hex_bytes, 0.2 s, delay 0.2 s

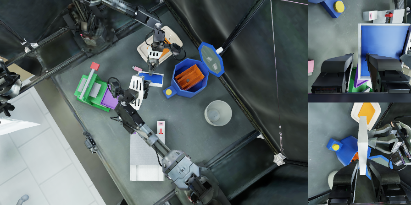R -10 1054 249, 42 71 56, 12 -66 74, 14. L 0 1105 319, -7 70 -71, -8 -72 -69, 21. Camera 1283, 1 99 16, 100 -1 0

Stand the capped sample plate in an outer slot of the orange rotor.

800800800800800800FFF8038047087FE7F67EEA99
